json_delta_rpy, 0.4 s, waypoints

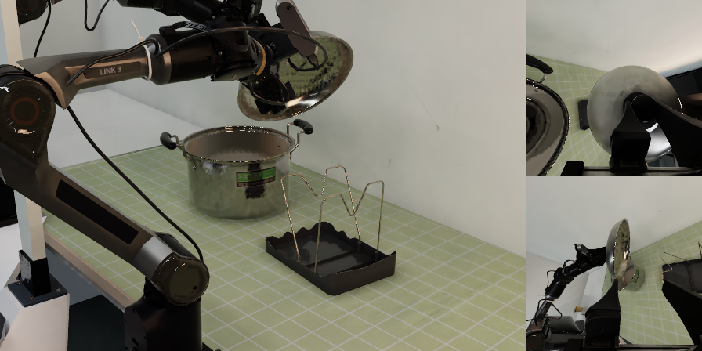R 249 -180 339, 73 58 -36, 11 -62 -78, 72. L 398 -22 327, 44 -79 -42, -23 -55 80, 36. Camera -413 -1005 584, 58 73 -36, 78 -62 0

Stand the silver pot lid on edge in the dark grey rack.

{"right": {"position": {"x": 38.2, "y": -5.9, "z": 50.0}, "rotation": {"roll": 10.7, "pitch": -1.9, "yaw": -0.4}, "grip": 0.63}, "left": {"position": {"x": 0.4, "y": -27.0, "z": -4.6}, "rotation": {"roll": -9.8, "pitch": 3.8, "yaw": 1.0}, "grip": 0.00}}
